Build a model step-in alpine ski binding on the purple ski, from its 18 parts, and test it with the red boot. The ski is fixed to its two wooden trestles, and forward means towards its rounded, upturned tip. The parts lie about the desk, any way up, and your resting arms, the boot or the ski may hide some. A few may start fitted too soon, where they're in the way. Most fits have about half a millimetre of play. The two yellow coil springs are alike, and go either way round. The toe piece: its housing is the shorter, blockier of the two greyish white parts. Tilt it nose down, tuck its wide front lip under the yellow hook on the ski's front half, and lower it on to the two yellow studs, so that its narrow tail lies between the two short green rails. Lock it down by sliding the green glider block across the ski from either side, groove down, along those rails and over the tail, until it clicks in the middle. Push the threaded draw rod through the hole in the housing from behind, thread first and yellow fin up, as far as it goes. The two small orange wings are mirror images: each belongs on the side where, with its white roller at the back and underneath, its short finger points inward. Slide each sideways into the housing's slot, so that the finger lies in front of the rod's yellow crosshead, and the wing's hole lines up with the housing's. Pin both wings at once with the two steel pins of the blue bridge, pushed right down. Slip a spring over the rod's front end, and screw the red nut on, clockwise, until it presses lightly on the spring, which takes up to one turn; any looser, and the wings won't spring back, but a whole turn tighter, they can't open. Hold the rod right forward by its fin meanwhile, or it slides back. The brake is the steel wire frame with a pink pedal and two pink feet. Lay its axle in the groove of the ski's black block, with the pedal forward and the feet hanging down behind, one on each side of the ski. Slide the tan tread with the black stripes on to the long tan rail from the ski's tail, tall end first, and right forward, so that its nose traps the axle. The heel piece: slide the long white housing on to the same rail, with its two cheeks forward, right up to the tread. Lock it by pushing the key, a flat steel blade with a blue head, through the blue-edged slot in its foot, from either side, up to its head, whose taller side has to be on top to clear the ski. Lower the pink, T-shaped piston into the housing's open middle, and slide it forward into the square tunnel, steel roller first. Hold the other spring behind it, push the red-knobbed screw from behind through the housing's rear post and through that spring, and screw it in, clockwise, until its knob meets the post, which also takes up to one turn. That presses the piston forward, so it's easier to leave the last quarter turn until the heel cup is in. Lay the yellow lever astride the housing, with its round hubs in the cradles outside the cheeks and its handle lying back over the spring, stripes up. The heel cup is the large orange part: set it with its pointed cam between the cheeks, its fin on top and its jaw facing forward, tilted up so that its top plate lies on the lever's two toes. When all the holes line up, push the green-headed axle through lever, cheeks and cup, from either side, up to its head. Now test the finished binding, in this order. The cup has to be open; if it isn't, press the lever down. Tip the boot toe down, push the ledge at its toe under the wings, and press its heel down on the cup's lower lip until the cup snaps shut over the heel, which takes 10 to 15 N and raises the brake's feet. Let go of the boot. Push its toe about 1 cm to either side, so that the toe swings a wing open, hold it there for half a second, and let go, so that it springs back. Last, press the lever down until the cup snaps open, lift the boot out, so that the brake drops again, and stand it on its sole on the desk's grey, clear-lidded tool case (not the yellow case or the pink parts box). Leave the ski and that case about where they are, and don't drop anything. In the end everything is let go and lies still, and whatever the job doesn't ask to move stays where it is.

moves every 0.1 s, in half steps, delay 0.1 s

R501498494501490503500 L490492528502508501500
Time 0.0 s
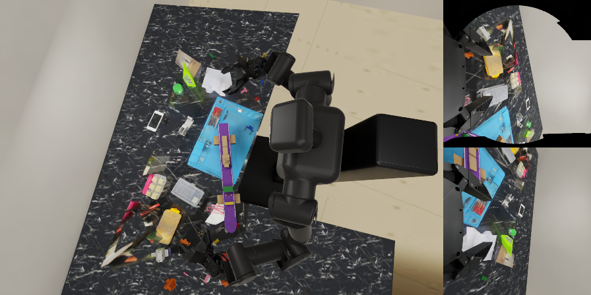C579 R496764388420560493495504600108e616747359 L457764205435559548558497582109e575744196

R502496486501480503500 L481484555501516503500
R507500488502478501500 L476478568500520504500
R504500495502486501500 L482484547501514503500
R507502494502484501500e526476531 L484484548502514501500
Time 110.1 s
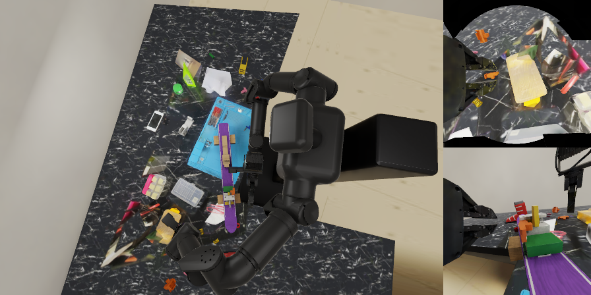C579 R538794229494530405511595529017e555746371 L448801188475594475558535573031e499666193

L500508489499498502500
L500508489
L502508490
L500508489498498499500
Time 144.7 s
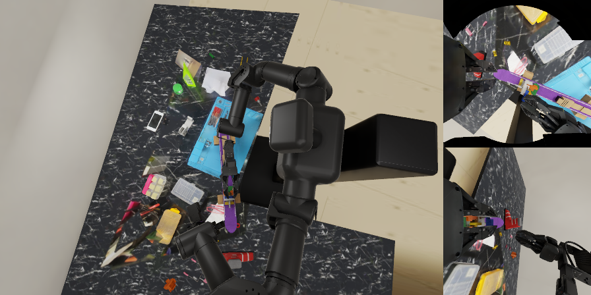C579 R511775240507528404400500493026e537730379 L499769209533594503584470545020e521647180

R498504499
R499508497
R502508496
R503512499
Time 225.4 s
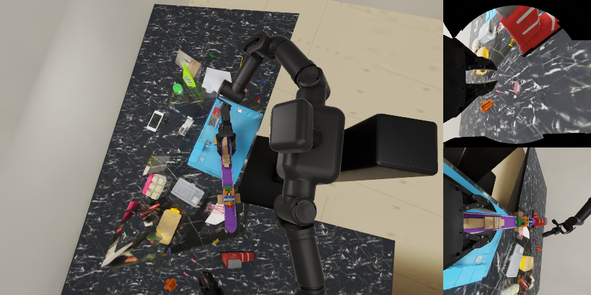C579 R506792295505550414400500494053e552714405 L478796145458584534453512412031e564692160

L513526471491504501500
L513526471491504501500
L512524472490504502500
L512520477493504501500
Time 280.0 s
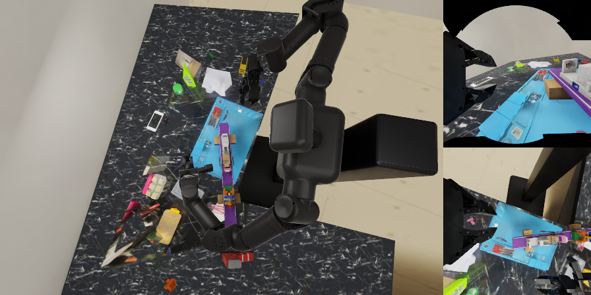C579 R535769364500597477400500501036e610684415 L451792318483534592493593464054e509729205

R522510540505504498500e543506481
R529514556509502499500e554504475
R534518562509506499500
R523512538505504498500
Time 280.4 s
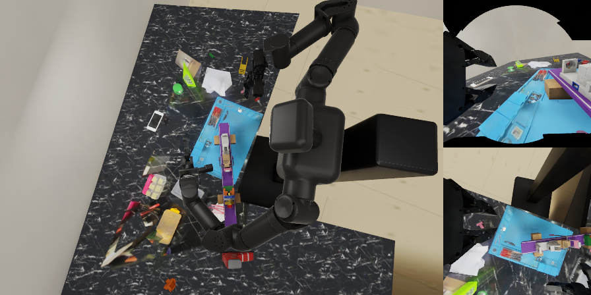C579 R540771374500598482400500503036e620683410 L451792318483534592493593464054e509729205

R525516539507502499500
R529520554509502499500
R539526562510504498500
R522516540507504499500
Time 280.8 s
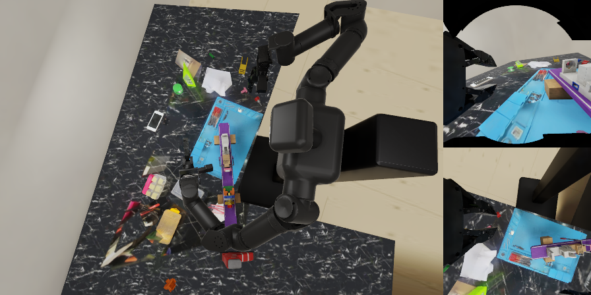C579 R545774384500599488400500505036e627681406 L451792318483534592493593464054e509729205

R524520536505504498500
R529528549507502499500
R540534560508504497500
R526522537505502498500
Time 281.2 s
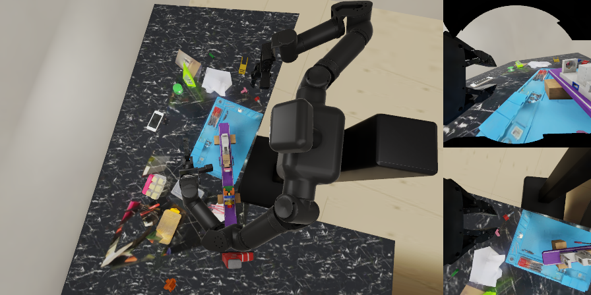C579 R550779393500600493400500507036e631679404 L451792318483534592493593464054e509729205

R525528534505502498500
R528538542507502499500e509504493
R537546551508504497500e509504493
R520528530
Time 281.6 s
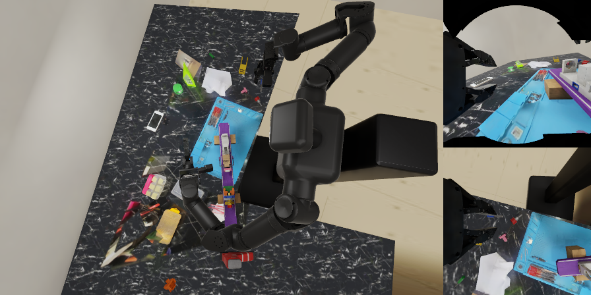C579 R555786401500600498400500508036e632679402 L451792318483534592493593464054e509729205

R519532528503502499500
R524548536507500499500
R529554539506500496500
R521536522
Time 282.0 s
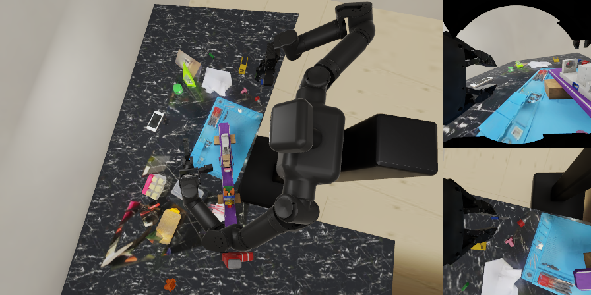C579 R559794408500600502400500509036e632679403 L451792318483534592493593464054e509729205

R516530520503500499500
R514530519504500500500
R517530516
R513524514
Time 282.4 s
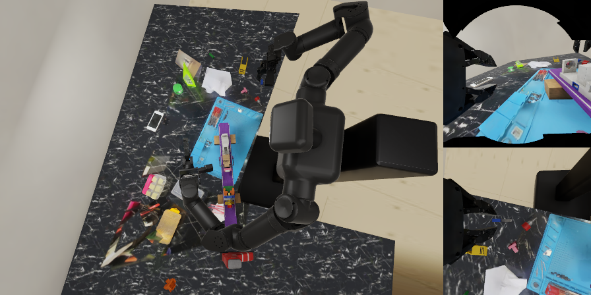C579 R561799412500600504400500510036e630680404 L451792318483534592493593464054e509729205

R510520513503500499500
R507516509
R506514507
R506512507
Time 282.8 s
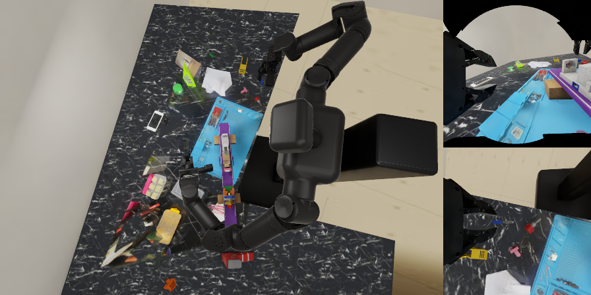C579 R563802414500600505401500510036e629681405 L451792318483534592493593464054e509729205

R504510506
R504510506501500498500
R504510506
R502508505
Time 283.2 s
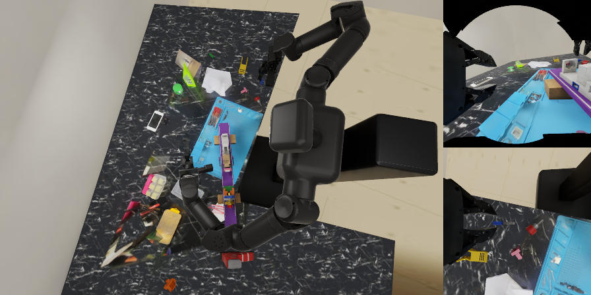C579 R564804415501600505401500511036e628681405 L451792318483534592493593464054e509729205

R500504504
hold
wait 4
R500514500
R500524500
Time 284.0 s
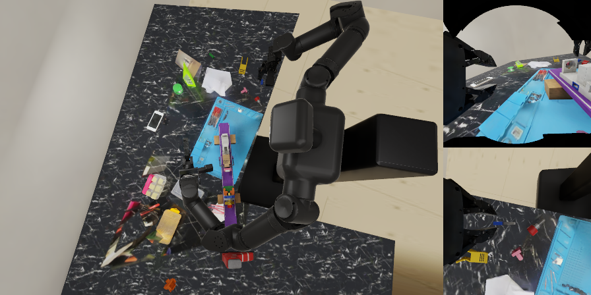C579 R563806415501600505401500510036e627682406 L451792318483534592493593464054e509729205

R502524501
R501520503503502499500
R501516503
R500508500
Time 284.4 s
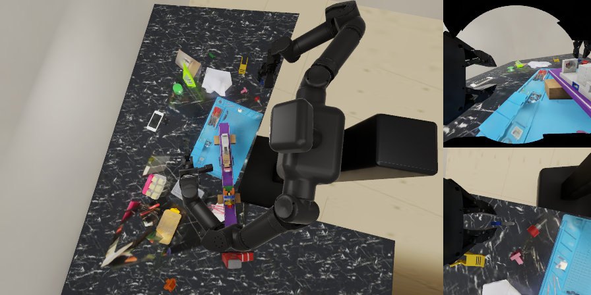C579 R564810415501600506401501511036e625683408 L451792318483534592493593464054e509729205

R501508503
R499512502
R499514502
R501512503
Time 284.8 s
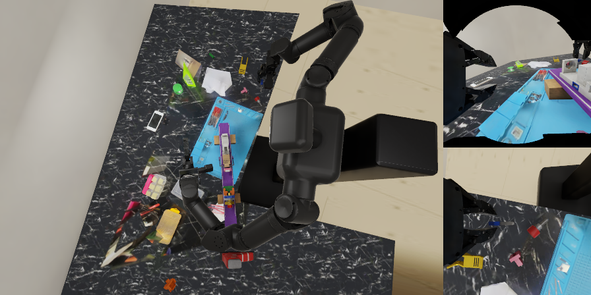C579 R563812416501600506401501511036e623684409 L451792318483534592493593464054e509729205

R501506503
hold
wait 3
R501472498
R499442497499498502500
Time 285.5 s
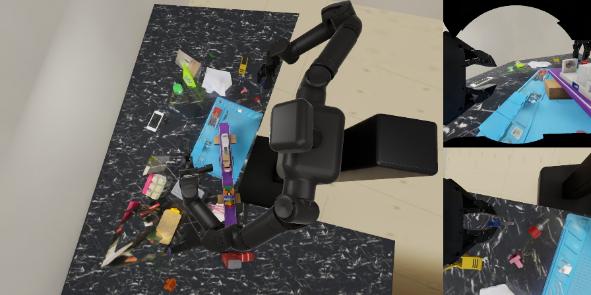C579 R564811416502600506401501511036e623683409 L451792318483534592493593464054e509729205

R497456516497496503500
R499484532495498502500
R501498538496498500500
R500498530
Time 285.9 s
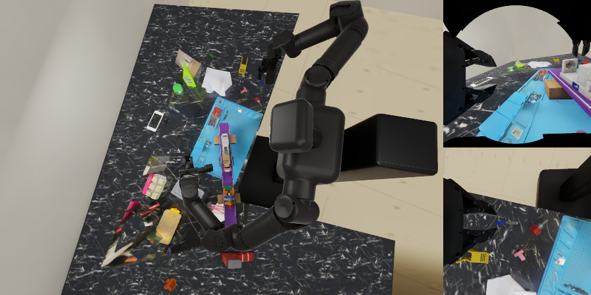C579 R564806420501600502400500509036e627681407 L451792318483534592493593464054e509729205

R496498524497498501500
R497498518
R497498516
R496498514497498501500
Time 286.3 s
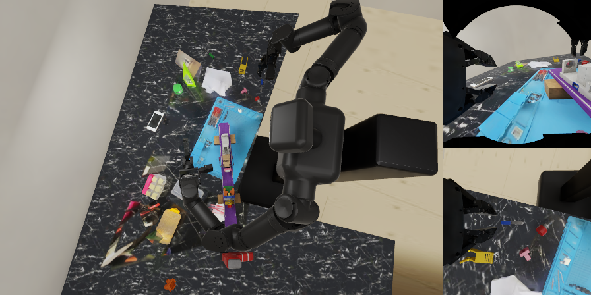C579 R563806424500600501400500508036e625682408 L451792318483534592493593464054e509729205

R496498514
R497498516
R499500508
R498500504
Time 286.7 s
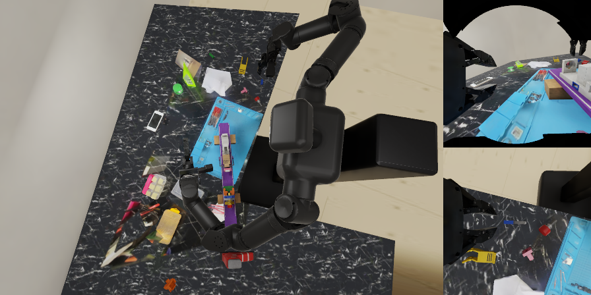C579 R563806426500600500400500507036e625682408 L451792318483534592493593464054e509729205

hold
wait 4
R498498484503502499500
R500498470
R505498463503502499500
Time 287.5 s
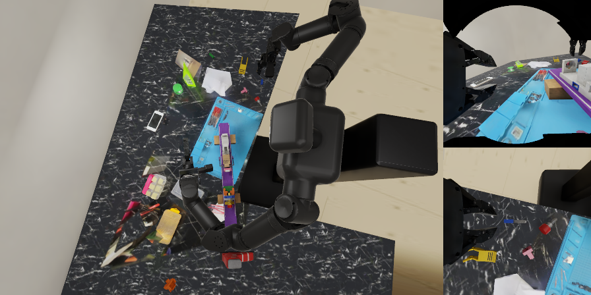C579 R562805423500600501400500508036e625682408 L451792318483534592493593464054e509729205

R507500473505504498500
R506500475
R507500479503500499500
R509502484
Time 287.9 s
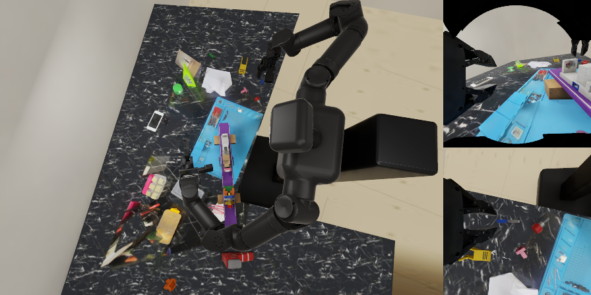C579 R562805419500600504400500509036e627681407 L451792318483534592493593464054e509729205

R509502484503502499500
R508500486
R507500483501502498500
R507502490
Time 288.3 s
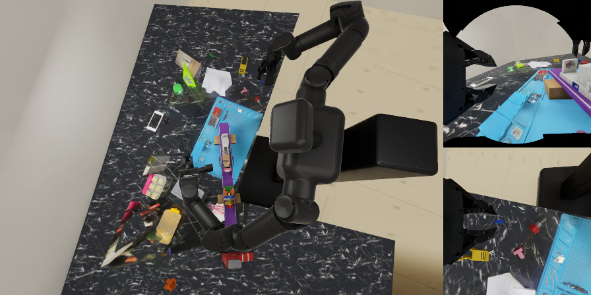C579 R563805416500600505401500511036e628681406 L451792318483534592493593464054e509729205

R505502493
R505500498
R505500498
R505500498
R505500498
R504500500
R504500500
R504500500
R504500500
R504500500
hold
